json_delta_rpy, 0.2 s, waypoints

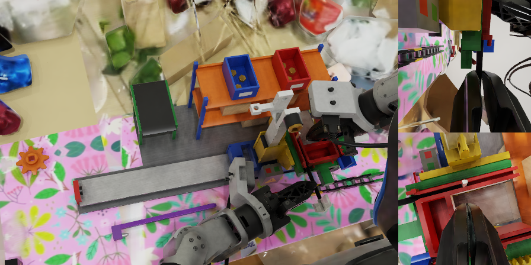R 255 -125 93, 14 49 -86, 96 -26 0, 0. L 179 -90 84, 24 -97 -5, 0 -5 100, 5. Camera 20 194 715, 40 -21 -89, -28 -95 10

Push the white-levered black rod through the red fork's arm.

{"right": {"position": {"x": -0.6, "y": 0.2, "z": 0.0}, "rotation": {"roll": -0.2, "pitch": -0.1, "yaw": 0.3}}, "left": {"position": {"x": 3.4, "y": 0.7, "z": 0.3}, "rotation": {"roll": 0.0, "pitch": -0.4, "yaw": 0.6}, "grip": 0.00}}
